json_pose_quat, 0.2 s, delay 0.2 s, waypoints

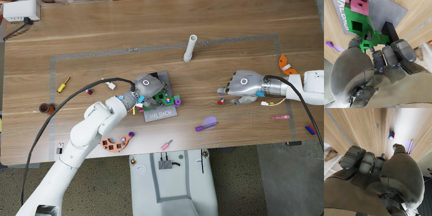R 484 -241 113, 2 3 -100, -68 -73 -4, 37, tips -56 -138 236, -56 -184 236, -27 -142 136, -6 -143 132, 16 -145 128. L 518 12 87, -10 -24 -97, 91 -42 1, 32, tips -48 149 226, -49 191 228, -21 153 128, -1 156 123, 20 157 118. Camera 347 29 888, 16 -2 -99, -11 -99 0
{"right": {"position": [0.484, -0.241, 0.113], "rotation": [0.020, -0.931, 0.364, -0.005], "gripper": 0.037, "thumb": [-0.056, -0.138, 0.236], "index": [-0.056, -0.184, 0.236], "middle": [-0.027, -0.142, 0.136], "ring": [-0.006, -0.143, 0.132], "little": [0.016, -0.145, 0.128]}, "left": {"position": [0.518, 0.012, 0.087], "rotation": [0.075, 0.836, 0.533, -0.107], "gripper": 0.032, "thumb": [-0.048, 0.149, 0.226], "index": [-0.049, 0.191, 0.228], "middle": [-0.021, 0.153, 0.128], "ring": [-0.001, 0.156, 0.123], "little": [0.020, 0.157, 0.118]}}

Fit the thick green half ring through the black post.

{"right": {"position": [0.484, -0.242, 0.113], "index": [-0.056, -0.185, 0.236]}, "left": {"position": [0.527, 0.013, 0.087], "rotation": [0.075, 0.838, 0.530, -0.107], "gripper": 0.019}}
